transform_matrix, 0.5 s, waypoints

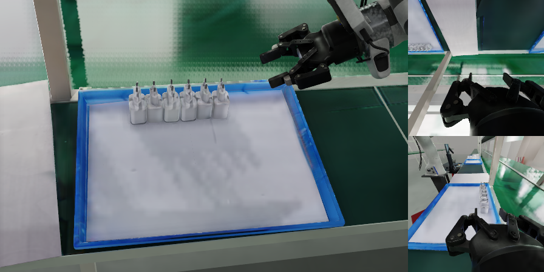R 470 -254 112, 1 90 -44, 100 0 1, 66. L 352 435 404, 50 0 -87, 1 100 0, 87. Camera -241 30 706, 67 -17 -72, -16 -98 8
right matrix: -0.007 1.000 0.009 0.470 0.436 -0.005 0.900 -0.254 0.900 0.010 -0.436 0.112; gripper: 0.066
left matrix: -0.869 0.007 0.495 0.352 0.006 1.000 -0.003 0.435 -0.495 0.001 -0.869 0.404; gripper: 0.087

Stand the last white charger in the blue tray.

right matrix: -0.007 1.000 0.014 0.465 0.443 -0.009 0.896 -0.256 0.896 0.012 -0.443 0.115; gripper: 0.065
left gripper: 0.088
